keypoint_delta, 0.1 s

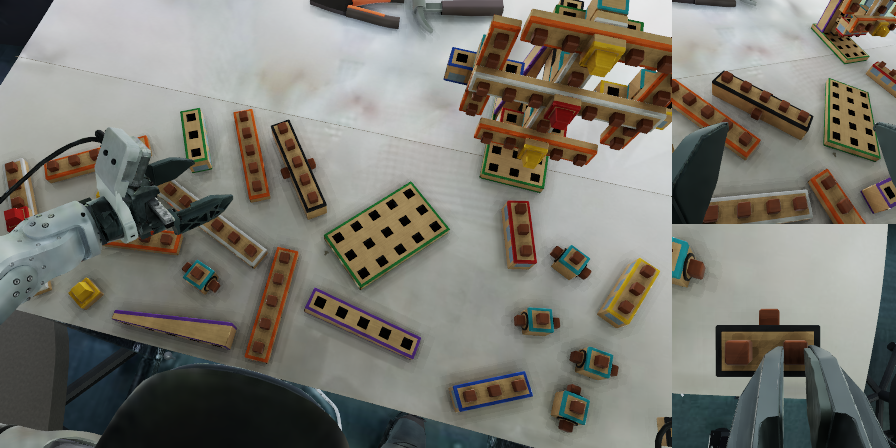R 415 578 -15, 28 83 49, 96 -25 -12, 13. L -157 525 270, 75 34 57, 66 -27 -70, 82. Camera 687, 0 92 38, 100 0 0

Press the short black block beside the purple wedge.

R494480507536487503510487508 L521504505506493476520515478
